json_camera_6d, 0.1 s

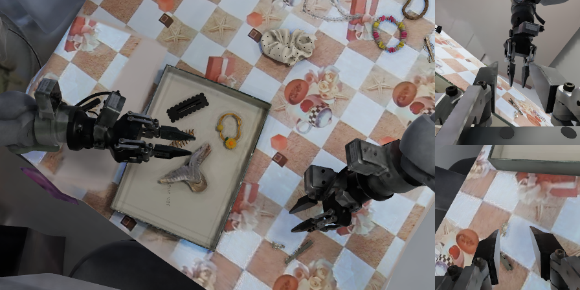R 135 130 1022, -56 43 71, -4 -87 50, 33. L -51 0 972, 99 13 -9, -16 71 -68, 32. Camera 1107, 0 -19 -98
{"right": {"position": [0.135, 0.130, 1.022], "rotation": [-0.826, -0.255, -0.503, -0.036, -0.866, 0.498], "gripper": 0.033}, "left": {"position": [-0.051, 0.000, 0.972], "rotation": [0.030, -0.690, -0.723, -0.157, 0.712, -0.685], "gripper": 0.032}}

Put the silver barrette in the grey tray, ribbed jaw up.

{"right": {"position": [0.143, 0.144, 1.024], "rotation": [-0.876, -0.108, -0.470, -0.113, -0.901, 0.418], "gripper": 0.033}, "left": {"position": [-0.051, 0.000, 0.972], "rotation": [0.031, -0.689, -0.724, -0.158, 0.712, -0.685], "gripper": 0.032}}
